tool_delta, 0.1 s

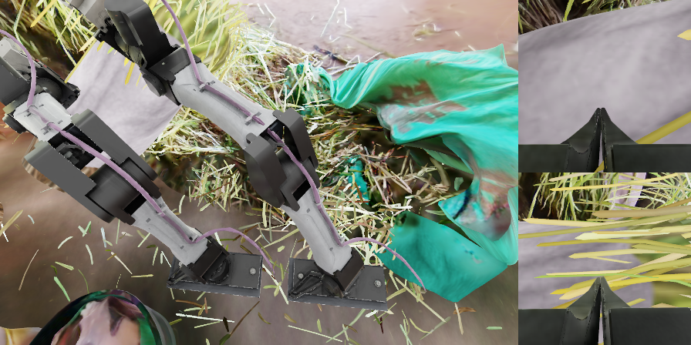R -311 384 551, -66 6 75, 68 -38 62, 0. L -484 501 502, -25 40 88, 82 -40 42, 0. Camera 842, -4 89 45, 100 4 0

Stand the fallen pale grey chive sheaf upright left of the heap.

R498497503500500500500 L440518483493484496500
